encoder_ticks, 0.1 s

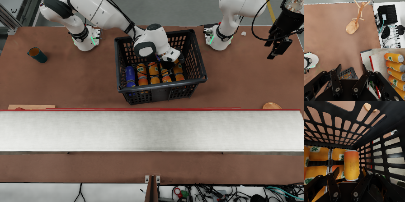R joints 32 36 30 -101 -54 155 -2, 384 138 151, 34 37 -87, 91 12 40, 82. L joints -20 -33 7 -125 11 103 -91, 430 488 483, 24 7 -97, 95 -24 21, 77. Camera 830 11 1019, -32 -1 -95, 0 100 -1
2414,2459,2392,895,1431,3812,2023,82,1821,1668,2130,629,2179,3225,1011,77

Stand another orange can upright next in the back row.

2411,2494,2392,922,1426,3820,1991,82,1821,1668,2130,629,2179,3225,1011,77
